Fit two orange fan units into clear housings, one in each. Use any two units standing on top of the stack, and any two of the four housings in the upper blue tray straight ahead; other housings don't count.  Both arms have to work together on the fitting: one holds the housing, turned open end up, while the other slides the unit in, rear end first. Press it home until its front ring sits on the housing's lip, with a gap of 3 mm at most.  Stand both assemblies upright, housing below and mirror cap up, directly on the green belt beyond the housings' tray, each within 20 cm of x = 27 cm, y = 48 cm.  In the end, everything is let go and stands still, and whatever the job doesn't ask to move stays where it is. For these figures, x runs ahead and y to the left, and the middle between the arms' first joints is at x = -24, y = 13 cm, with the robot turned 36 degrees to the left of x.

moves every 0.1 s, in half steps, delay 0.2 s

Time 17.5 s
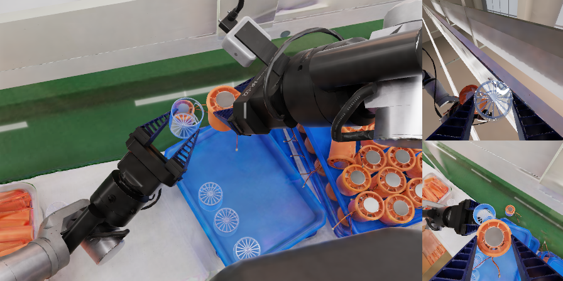C568 R504619315441573534557509581054e598597289 L491643319566463565427488568053e418627236

R449504513498500500490
R468510507
R483512503
R489510502
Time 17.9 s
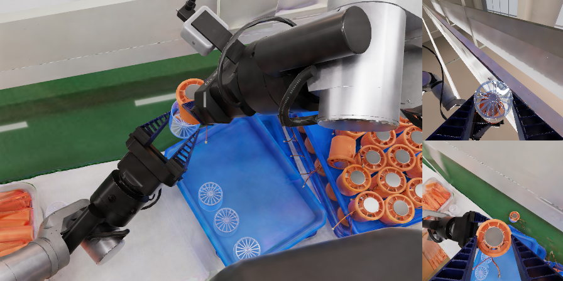C568 R493620318441574533557510581054e588597293 L491643319566462565427488568053e418627236

R489508502
R494508501503502507490
R498510500504502513490
R507516495505500519490
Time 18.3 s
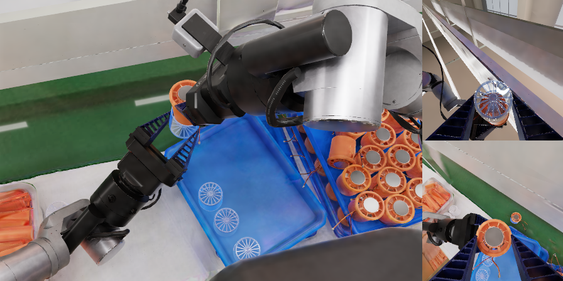C568 R491621319440573533558510581054e587599293 L491643319566462565427488568053e418627236

R511516494506500523490
R507524493505500517490
R501532494503500509490
R495536493
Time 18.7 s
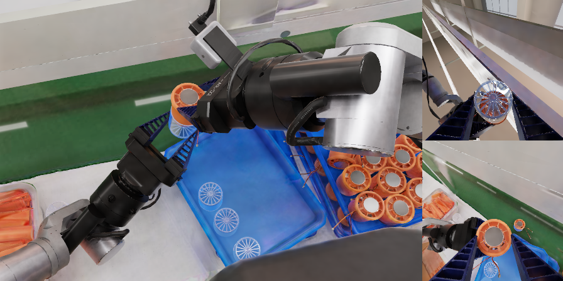C568 R491624318431563536557515581054e594606288 L491643319566463565427488568053e418627236

R493538495
R495530495
R496524497
R496516497
